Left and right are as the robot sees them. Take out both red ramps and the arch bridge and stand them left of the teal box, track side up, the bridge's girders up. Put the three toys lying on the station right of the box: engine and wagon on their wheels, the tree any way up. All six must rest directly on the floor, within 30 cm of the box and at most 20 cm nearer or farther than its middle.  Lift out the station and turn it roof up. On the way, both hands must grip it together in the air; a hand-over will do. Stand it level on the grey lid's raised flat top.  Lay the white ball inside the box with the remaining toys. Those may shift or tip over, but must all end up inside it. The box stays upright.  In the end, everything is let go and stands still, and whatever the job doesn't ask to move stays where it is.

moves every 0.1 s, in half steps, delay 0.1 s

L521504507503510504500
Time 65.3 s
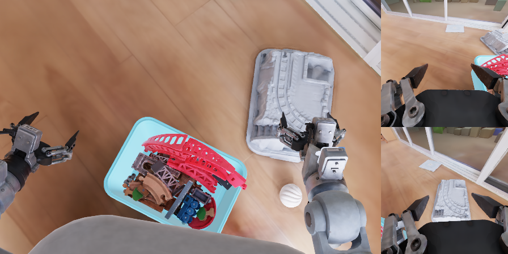C576 R564743323503557582600499497101e572689172 L423741317532554578591504460101e390662177

L542506514503520506500
L560508522505526505491
L566510525505530507491
L551510519503524506493
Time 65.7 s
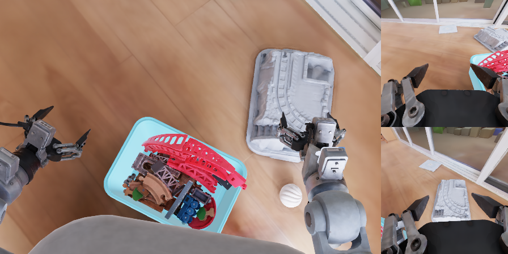C576 R564743323503557582600499497101e572689172 L432743320541554573584509447097e387664183

L549508521505524507492
L562512522505528509493
L549506519505522505495
L549508519505524505493
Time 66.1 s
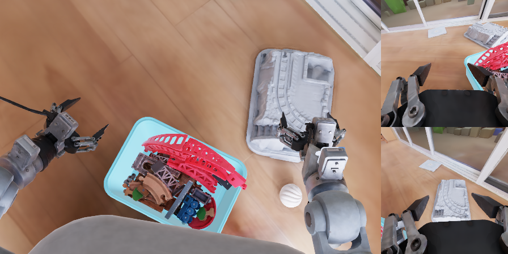C576 R564743323503557582600499497101e572689172 L444745324552554566571516432087e381668194

L559512520505530509494
L547506520505522505495
L551506517503522506493
L561512518501530510494
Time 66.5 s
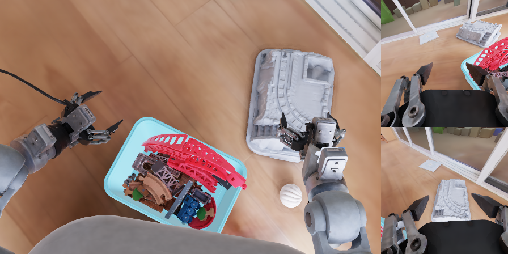C576 R564743323503557582600499497101e572689172 L453746327559555559559520422081e379671204

L547504520503522506500
L547506516501522508494
L562512509497532510494
L542500514501522506500
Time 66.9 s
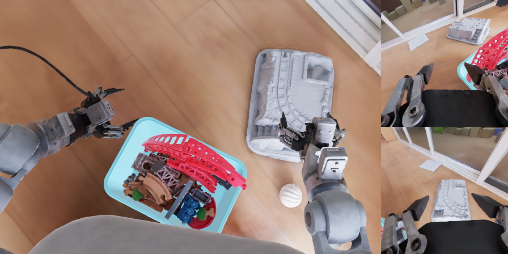C576 R564743323503557582600499497101e572689172 L465749329566559547541523412073e378675216

L538502511497522508495
L555510500492530513500
L564498509494534513494
L561502501490534516500
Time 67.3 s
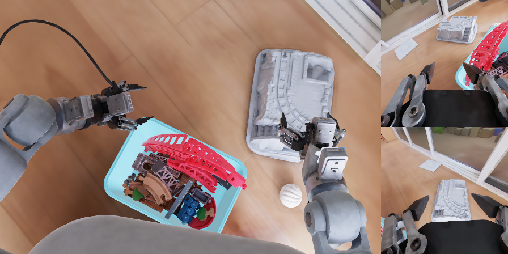C576 R564743323503557582600499497101e572689172 L476750330569567528518522404067e380678233

L556502496486532516495
L556496494486530514500
L549496489484528516500
L544496486482528519500
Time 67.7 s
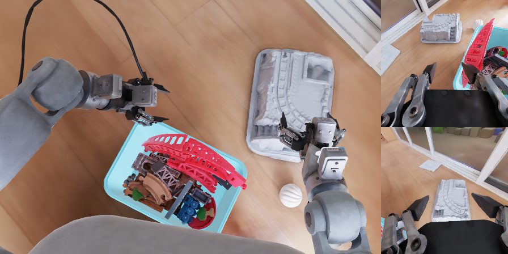C576 R564743323503557582600499497101e572689172 L487751326564577504494511401062e386681251

L542494482480528517500
L538496480478526517500
L531496479479524519500
L531496477477524521500e547472600
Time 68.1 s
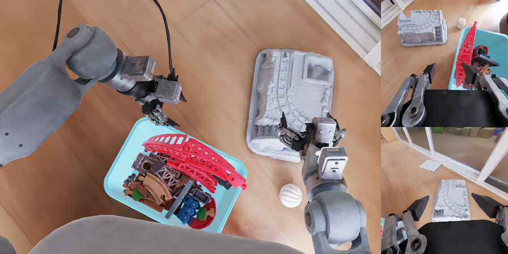C576 R564743323503557582600499497101e572689172 L494750321552583480474493404062e395681269

L531496477477522521500e549462602
L527496478479524521500
L531498473479524519500
L531498473477522521500
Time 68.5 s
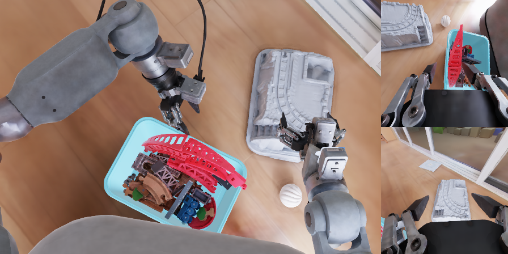C576 R564743323503557582600499497101e572689172 L500749315537584460462475411062e405676286

L523502477479520521500e565420600
L512508486486518518500
L507512489490516516500
L505506491493508509500e536458537
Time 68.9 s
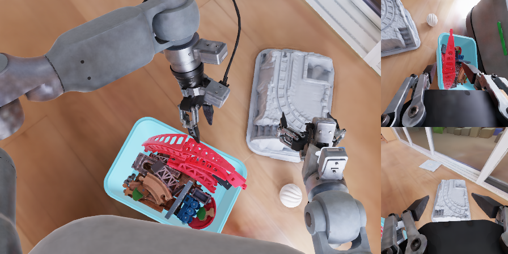C576 R564743323503557582600499497101e572689172 L505748309520581444454458422062e418665302

L500508498499502504500
L495514497501502504500
L503514490
L504512487498502502500e514478516
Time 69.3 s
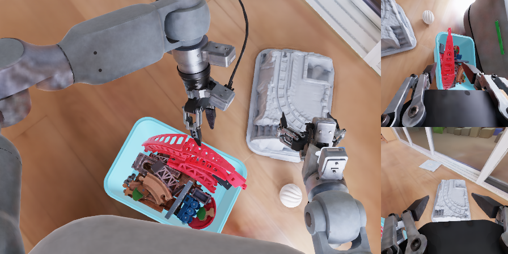C576 R564743323503557582600499497101e572689172 L506750307516580442453455424062e422660306

L502512488e513470520
L497512496501504504500
L499510496
L502504498
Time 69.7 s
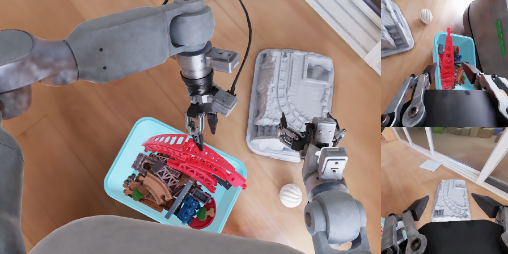C576 R564743323503557582600499497101e572689172 L507752305514580441453453425062e424657308

Le503486508
Le503486508
hold
hold
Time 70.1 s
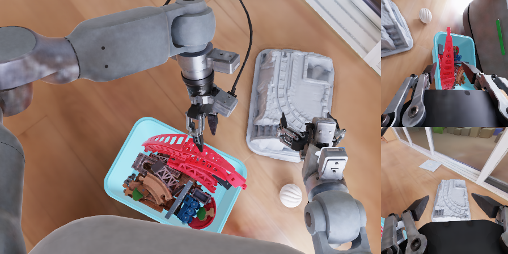C576 R564743323503557582600499497101e572689172 L507752305514580441453453425062e425656309

hold
hold
hold
hold
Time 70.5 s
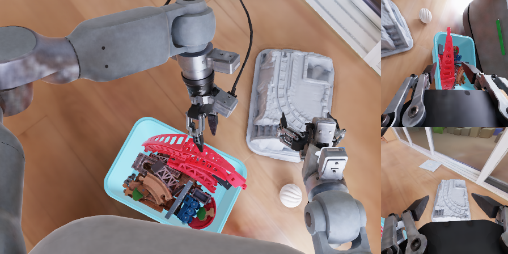C576 R564743323503557582600499497101e572689172 L507752305514579441453453425062e425656309

hold
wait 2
L502516488
L507530477
L505540465
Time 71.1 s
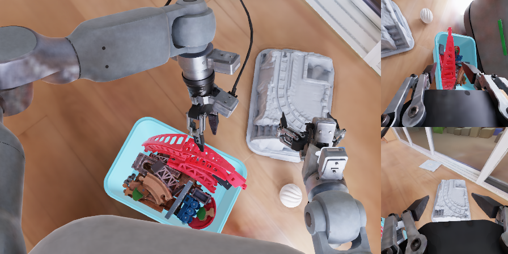C576 R564743323503557582600499497101e572689172 L507754304514580442453454425062e425656309

L505542465e514504500
L503540467e515500504
L500538472
L500522484498500502460
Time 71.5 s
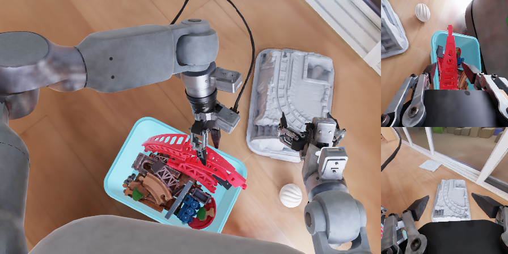C576 R564743323503557582600499497101e572689172 L509763298514580442453454425062e427658308

L498510488498500502460
L498502498500500500460
L500502500500500500465
L500502498500500500465
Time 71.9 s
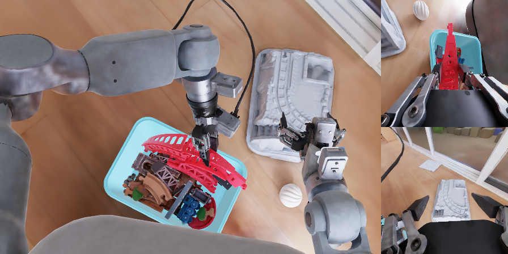C576 R564743323503557582600499497101e572689172 L509764296514579441453453425036e428659308

L498502500500500500465
L510492497
L520482495
L523468495
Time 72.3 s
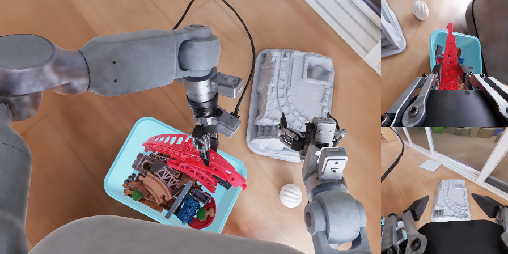C576 R564743323503557582600499497101e572689172 L509763296513580441454452425036e428657309

L525458494e508468517
L518436495e497452523
L504424499
L500426500
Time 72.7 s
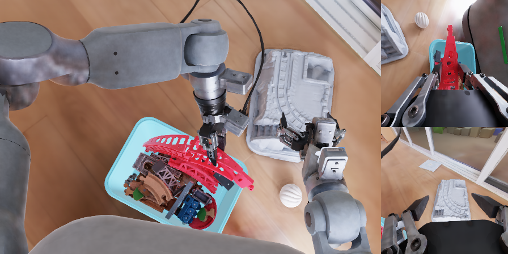C576 R564743323503557582600499497101e572689172 L513754296514579441454452425036e429653311

L502436498
L502464498e495466511
L502486500e501478508
L496498501
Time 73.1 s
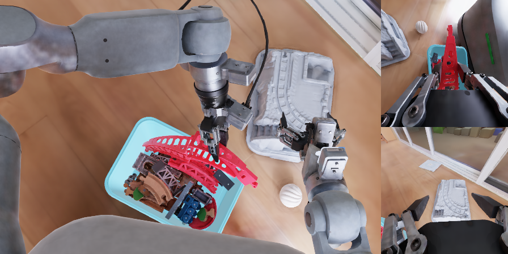C576 R564743323503557582600499497101e572689172 L513744296514579441453453425036e426646313

hold
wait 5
R483500525498492498494 L485506522510498499490
R469498549495486495494 L468512547518498497490
R463494564497482494488 L458512559522496497490
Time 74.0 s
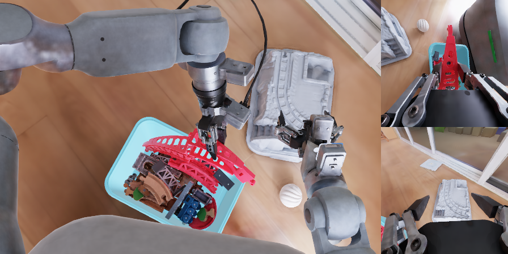C576 R562743326501558582600498500099e573690175 L511745299515582445453456423036e424644313

R459498564497482494491 L462510558524496497490
R460500562495482493494e542514583 L462510556524498497490e455470496
R473500538497488496500e538504555 L477506534514500496490e476474499
R480500541497488494491 L473506534514498498490
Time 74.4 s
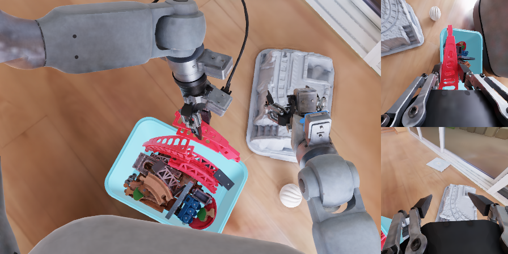C576 R554742338493560580599495512088e579694190 L504747310518589459454470416036e415640312

R467504549495484495491 L466512547520496497490
R461496564495482495494 L460512556524496497490
R477500540495490495500e531496560 L476506532514498496490
R478500542497490494491e533490564 L476506532514498496490
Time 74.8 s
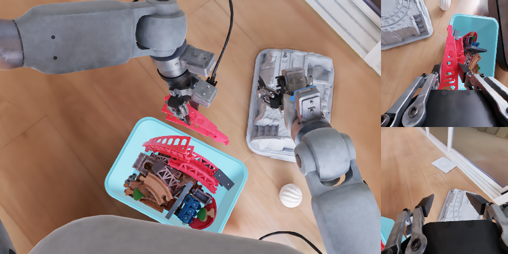C576 R547741349487563577597492523080e584695205 L497749320521594472455483412036e407637310

R469504551495484493491 L469510549520498497490
R460500562495480495494 L460512556524496497490
R477500540497488496500 L478506531514498498490
R479502537497488494491e538472571 L476508530514498498490
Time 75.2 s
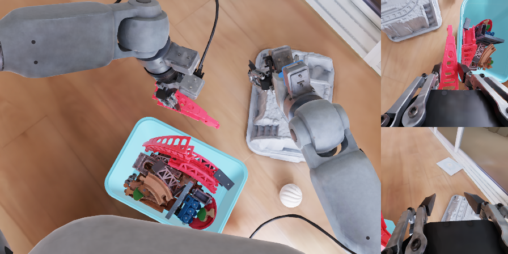C576 R541741358482565574594490532072e589693219 L491751329523596484457496410036e402636307

R466506547493484493491e544460595 L470510545520498495490
R465498564495480491493 L457514553522496497490
R480500541497488492500 L474510528514498498490
R476506528495486493490 L471512526516498496490
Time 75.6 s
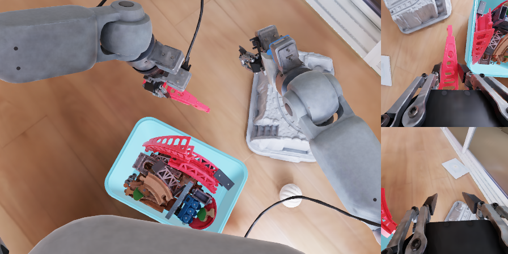C576 R534740368476568569589487543063e595685237 L485753339525597499458510410036e395635304

R458512528491478491490 L462516542523498495490
R460504534493478491493 L453518539520496497490
R464510505493478491490 L456518533521496495490
R454518474489474492491 L449520540527496494490
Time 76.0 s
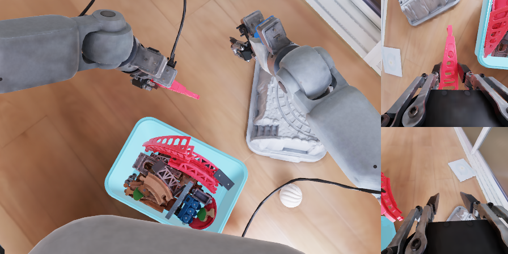C576 R526742372471572562582486555052e597679249 L478755348528595514460525412036e390636300

R461516469491478491494e520452544 L451522523520498495490
R482512460493484493495 L459520512516498496490
R486514441493488495500 L456518516520498495490
R481516426491488495500 L447524512521498493490e461520453
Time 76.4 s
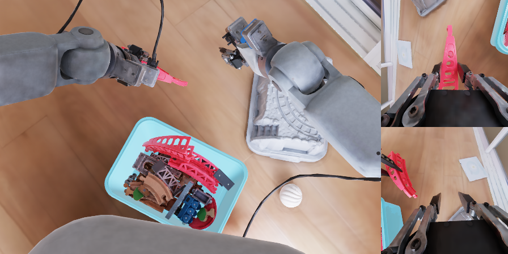C576 R519745365466578553573486567043e601672255 L470758355532590530463541416036e383637293

R485508454495490497500 L464520501512498496490e475518467
R492506455497492496500 L465520493512496496490
R493510440498494498500 L460514500521498493490
R489514423496492499500 L437530487519496493490
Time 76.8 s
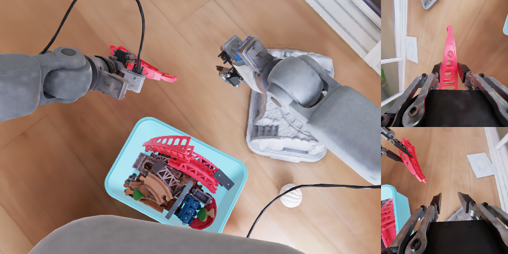C576 R517747352465580548568487572042e606667254 L460761357535583544466555424036e377640286

R490510447496494499500e523470503 L460524486509498495490
R493506451e523464507 L460522477511500494490
R498504444499496496500 L452520475519500493490
R495514422493494497500 L432538451515498494490
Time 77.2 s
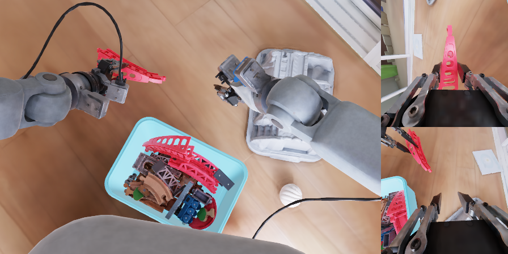C576 R516749343464581546566487574042e610663253 L454763355539576552470564430036e372641280

R492508447496496501500 L457528466508498497490
R497508448498496500500e518474497 L459524465508498497490
R499510437498496498500e522468499 L462516461513500492490
R499512423495494497500 L443532439509500495490
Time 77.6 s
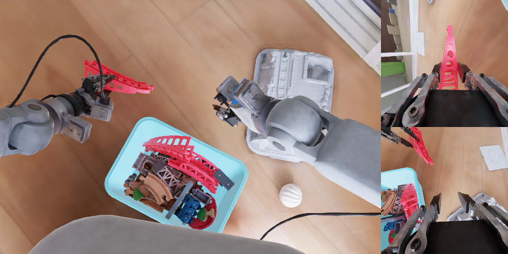C576 R515751331464583543564489576042e613661249 L446767348542568560473572436036e369642274

R495506450 L460524457e488510469
R497506450 L464520461506498497490e490512471
R499510437498498498500e515478494 L462516459511498492490
R496516418494496499500e516474496 L449530439509500495490
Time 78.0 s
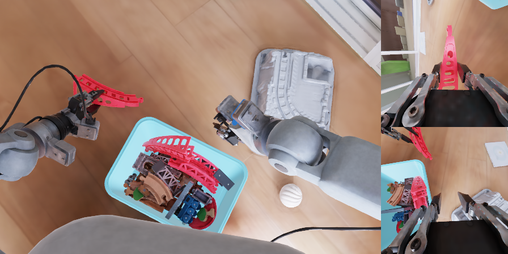C576 R515752320464584541563489577042e616658247 L439771340545562564477577441036e367644268

R497506450 L462522459
R499506452498496500500 L464520459506500497490
R497506440498496498500 L462516457511500494490
R497512420494496499500e511484492 L446532435509500495490
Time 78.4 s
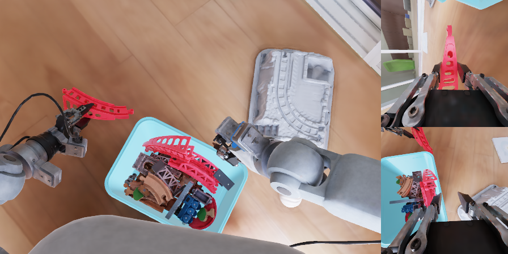C576 R515754308463585538561491579042e618655245 L432773332548556568480582447036e366646265

R497506448e507480507 L465522456506500497490
R501506449 L466526460506500499490
R499508439498498498500 L466522460509500495490
R496514418494496499500 L456534444507502495490e508540473
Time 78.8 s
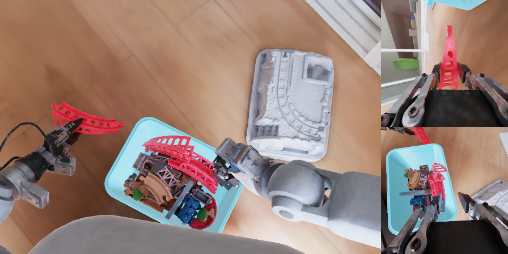C576 R514756297463586536559492580042e620652244 L426777323550549571483586452036e367651263

R497508450e503490504 L464524463e503526477
R499508450498498498500e503488508 L475528481502498502490
R498508442498496498500 L485530492504498499490
R493512420496494499500 L485540482504500497490
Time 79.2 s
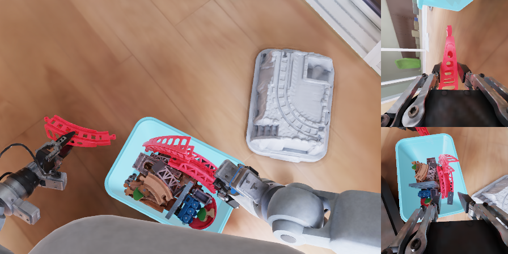C576 R514758283463587533557493582042e621652243 L421783316551546573485588455036e370658260

R499508448 L484528488
R490518461496498501500 L487526496
R490528471e488510518 L492526501
R489532467e485512524 L496528499
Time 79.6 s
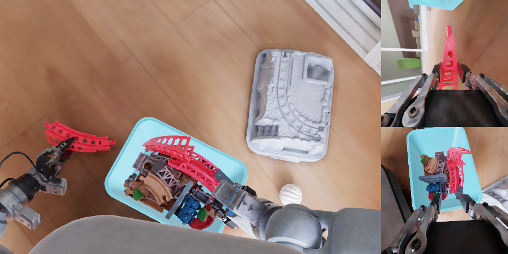C576 R513761275463588531556494582042e621653242 L419788315552545573486589456036e373664259

R494526475498498498500 L494522499
R494522489 L492514501
R494520501 L494510501
R494518503 L494508501
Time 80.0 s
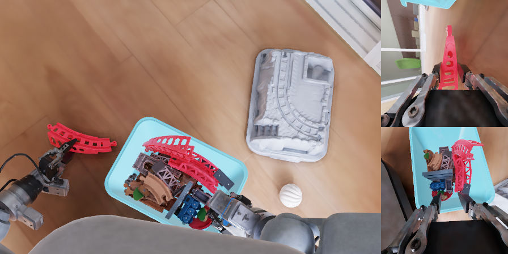C576 R511766272463588530555495583042e618656245 L419793315552545573485589456036e376668259

R495516505 L496506499
R495514505e488502526 L496506499
R495514507e488500528 L496506499
R497516507 L496506501
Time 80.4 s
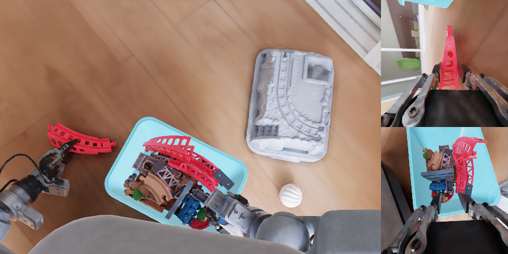C576 R510768272463588530556495583042e616657248 L419794315552545573485589456036e376669258

R498510502 L496504501
R500504500
hold
hold
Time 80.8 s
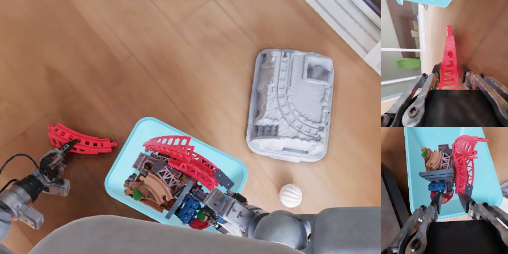C576 R510770273464588530555495583042e615658250 L419794315551545573485589456036e377670258

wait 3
R496518503495500497500 L500500500500500500518
R493536507491500491500 L500500500500500500518
R490542516490500489500 L500500500500500500515
R491544520493502491500 L500500500500500500505
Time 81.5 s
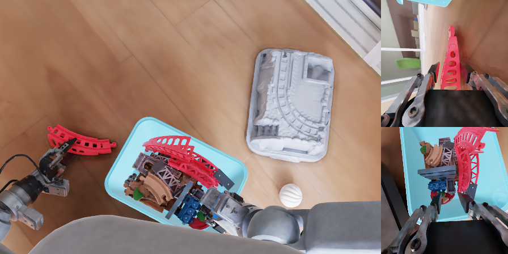C576 R508776273468591525555497583042e611661254 L419794315551545573485589456052e377670258

R494544517493502491500e460516544
R496544515490502489500e457510551
R498524516495500493460 L490492485
R504508512499500496460 L482484472
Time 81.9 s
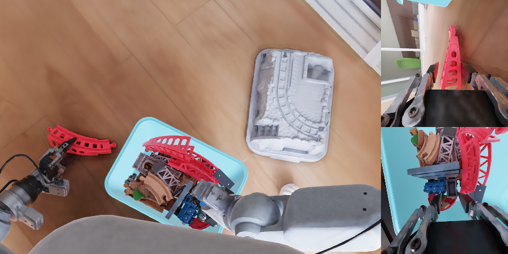C576 R506783275473594520556499583036e604664260 L418794315551544573486589456052e376669258

R505502503500500498470 L477476465
R502500502500500500477e490484528 L481470466
R502500502500500500477e489480534 L488452473
R504500501502498498477 L493436479
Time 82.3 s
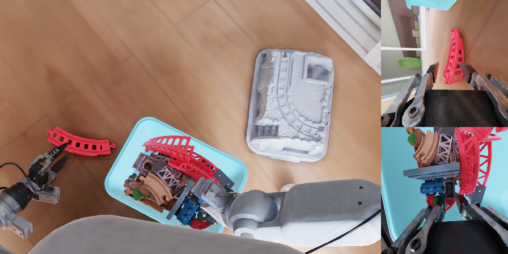C576 R507783276473594520556499583023e603663263 L413787308551545573485589456052e371663257

L501448492
R500490502 L505448495
R500478502e496472527 L503436492
R503478504e496468531 L497440492
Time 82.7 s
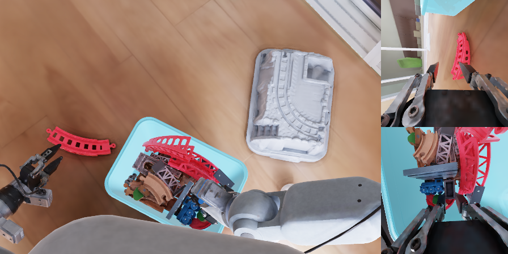C576 R507782276474595520557498582023e602661265 L412775306551545573485589456052e365652255

R500472502 L503450493
R502468500 L505452495e479454483
R506448497 L502470498e486470484
R508434499e516448516 L502488500
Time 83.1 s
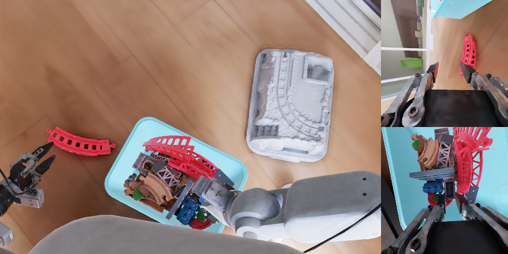C576 R508775276474595520556498583023e603656268 L412766306551545573485589456052e361644254

R502452500e505456523 L504498497
R502460498
R507460493
R506458497
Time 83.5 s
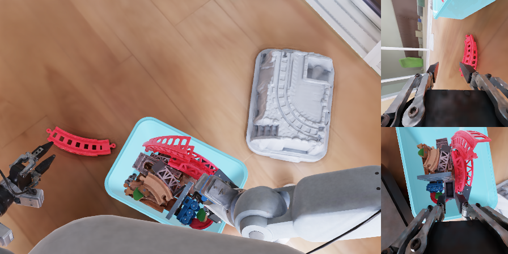C576 R508767276474594520556498583023e605650270 L412766306551544573486589456052e361643253

R504464499e499458522
R504474499e492458529
R504480499
R505484495
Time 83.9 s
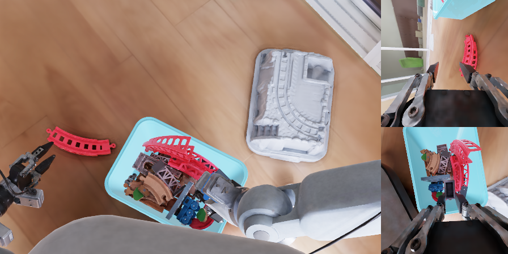C576 R509760276474594520556498583023e606644272 L412766305551544573486589456052e361643253

R506484497
R508486497e493468519
R508484499e489466524
R506484499
